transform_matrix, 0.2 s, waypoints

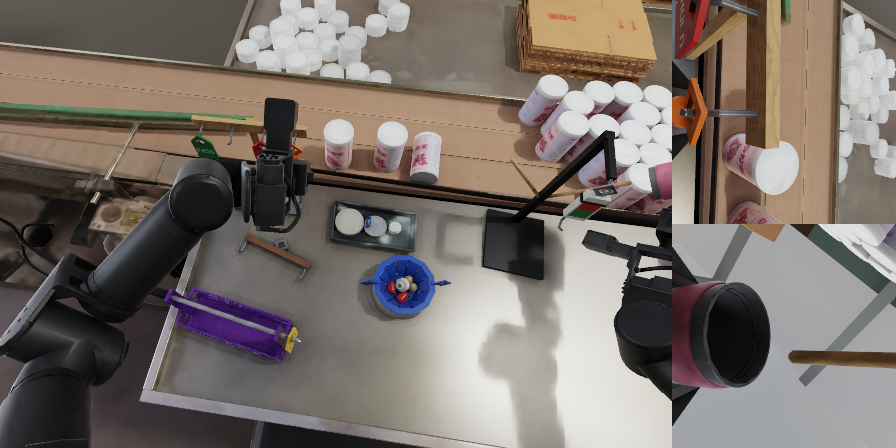R 571 -504 276, 91 -22 36, -11 69 71, 63. L 555 175 176, 70 1 -72, 1 -100 0, 18. Camera 156 37 785, 42 6 -90, 14 -99 0
right matrix: 0.401 -0.113 0.909 0.571 0.687 0.694 -0.216 -0.504 -0.606 0.711 0.356 0.276; gripper: 0.063
left matrix: 0.718 0.015 0.695 0.555 0.009 -1.000 0.012 0.175 0.695 -0.002 -0.719 0.176; gripper: 0.018

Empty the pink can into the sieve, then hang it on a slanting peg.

right matrix: 0.400 -0.112 0.910 0.571 0.687 0.694 -0.216 -0.504 -0.607 0.711 0.354 0.276; gripper: 0.022
left matrix: 0.720 0.014 0.694 0.557 0.009 -1.000 0.011 0.174 0.694 -0.002 -0.720 0.172; gripper: 0.000
